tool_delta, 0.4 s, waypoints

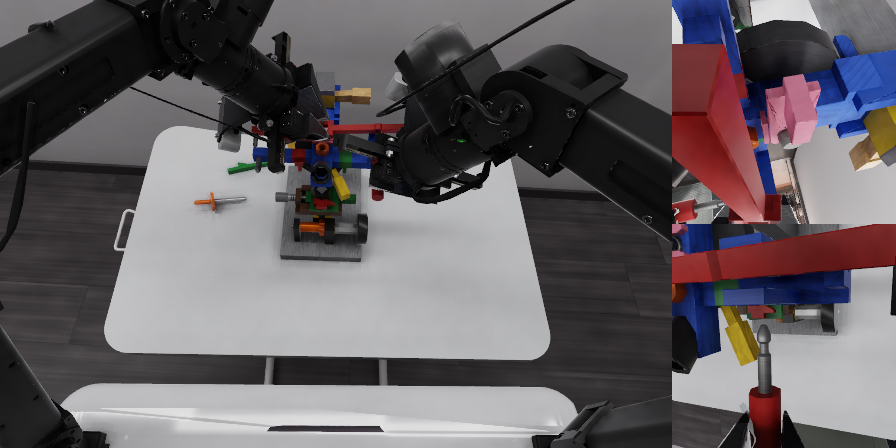R 67 439 298, -34 89 29, 93 37 -4, 14. L -6 423 371, 58 79 18, 1 -23 97, 21. Camera 700, 3 88 48, 100 -3 0

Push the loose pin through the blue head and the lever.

R503497499501500499486 L500500500499500500479
